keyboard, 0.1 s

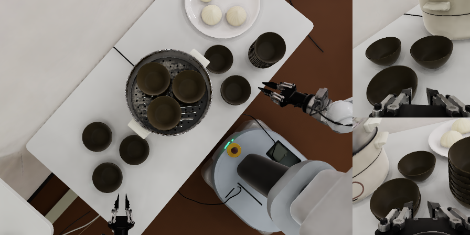R 333 1088 186, -69 58 43, 64 21 74, 27. L -199 1105 -231, -8 58 81, 98 21 -6, 27. Camera 1201, 0 100 6, 100 0 0

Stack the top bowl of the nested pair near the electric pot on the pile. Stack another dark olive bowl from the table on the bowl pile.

R> a13 f12 w9 L> a2 f11 w16
